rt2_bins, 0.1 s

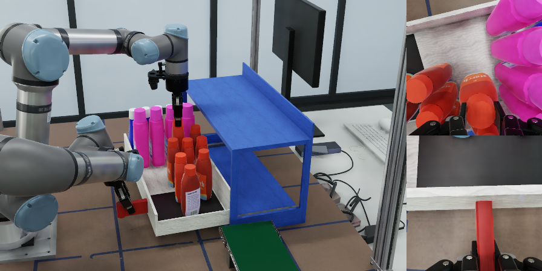R 358 355 66, 31 1 -95, 6 -100 0, 18. L 548 577 245, 0 0 -100, 15 99 0, 35. Camera 269 -1102 1005, 19 88 -43, 98 -21 0

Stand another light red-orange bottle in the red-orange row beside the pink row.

0 128 128 128 128 128 128 255 130 128 124 128 128 128 255
